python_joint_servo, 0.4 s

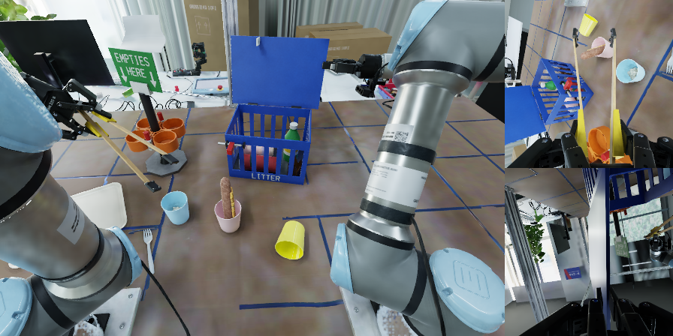R joints 61 -51 62 -8 -21 8, 675 -305 331, 15 99 2, -97 14 20, 13. L joints -49 -72 -114 -111 51 207, 394 313 318, 16 -71 -68, -34 61 -72, 48. Camera -144 -25 651, 73 -3 -68, -6 -100 -2
right.servo_j([1.065, -0.889, 1.076, -0.142, -0.370, 0.132])
right.gripper.move(0.013)
left.servo_j([-0.852, -1.258, -1.989, -1.932, 0.887, 3.613])
left.gripper.move(0.048)

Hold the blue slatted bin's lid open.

left.servo_j([-1.104, -1.264, -1.866, -1.863, 0.830, 3.746])
left.gripper.move(0.047)
